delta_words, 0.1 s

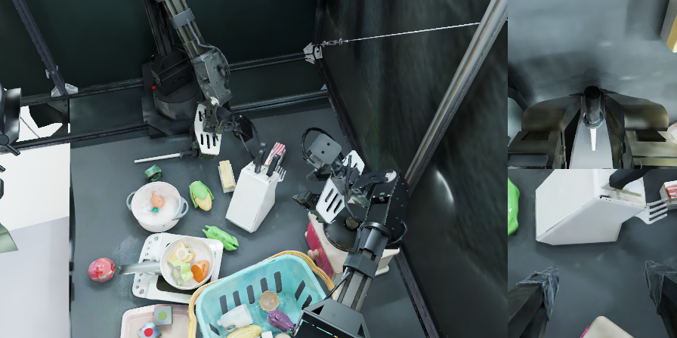R 101 834 491, -62 67 41, 55 0 84, 47. L -155 1015 707, -33 94 -4, 12 0 -99, 11. Camera 1034, 0 84 54, 100 0 0

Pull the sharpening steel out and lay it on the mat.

R tipaway 0 close 1 L left 1 away 1 tipaway 0 close 11
